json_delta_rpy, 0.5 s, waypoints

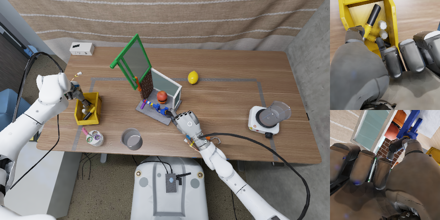R 481 -16 100, 71 42 -57, -58 -12 -81, 27, tips -54 -144 236, -51 -179 236, -26 -143 137, -5 -145 133, 14 -152 126. L 527 439 108, -46 -4 -88, 64 67 -37, 32, tips -61 148 217, -60 190 218, -29 154 120, -8 155 117, 11 162 110. Camera 146 2 863, 42 2 -91, 2 -100 -2

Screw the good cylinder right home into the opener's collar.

{"right": {"position": {"x": 1.1, "y": -0.4, "z": -2.5}, "rotation": {"roll": -0.8, "pitch": -0.8, "yaw": 1.0}, "grip": 0.08, "thumb": {"thumb_x": 2.8, "thumb_y": -5.3, "thumb_z": -1.9}, "index": {"index_x": 1.6, "index_y": 4.4, "index_z": -1.5}, "little": {"little_x": -0.1, "little_y": -0.1, "little_z": -0.1}}, "left": {"position": {"x": 0.3, "y": -0.2, "z": 0.1}, "grip": 0.36, "thumb": {"thumb_x": 0.2, "thumb_y": 0.6, "thumb_z": -0.1}, "index": {"index_x": 0.2, "index_y": -0.5, "index_z": -0.1}, "middle": {"middle_x": 0.1, "middle_y": -0.1, "middle_z": 0.2}}}
